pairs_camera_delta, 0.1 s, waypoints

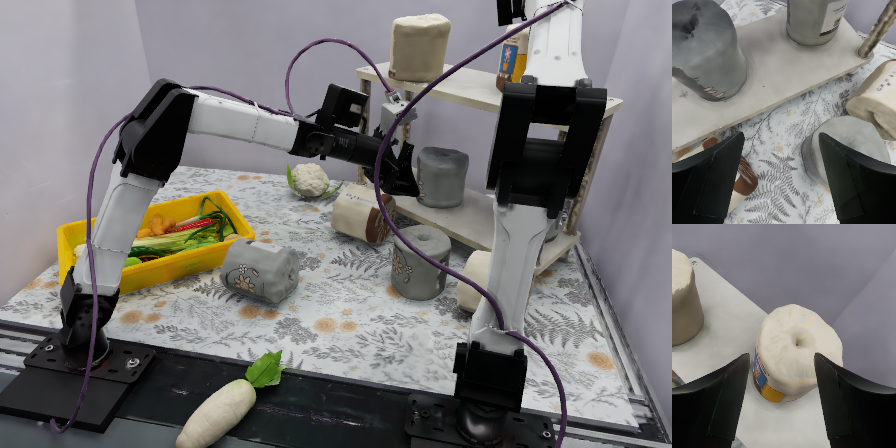R 326 -363 795, 18 -38 91, 96 -11 -24, 62. L 141 -86 933, 89 18 41, 28 49 -83, 74. Camera 597, 0 -86 -52

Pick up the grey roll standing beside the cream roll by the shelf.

R: position x=+1 y=+0 z=-5 rotation rx=-0.1 ry=-0.4 rz=+0.7 grip=+1 | L: position x=-11 y=+31 z=-23 rotation rx=-10.5 ry=-6.7 rz=+2.1 grip=+1
